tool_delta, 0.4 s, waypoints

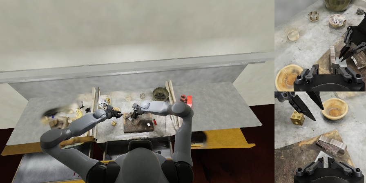R -89 1211 637, -49 86 13, 26 0 97, 12. L -176 1130 638, 47 75 47, 71 0 -70, 34. Camera 1258, -2 78 63, 100 2 0

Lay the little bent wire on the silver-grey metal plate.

R502498500499500499494 L500500500500499500501
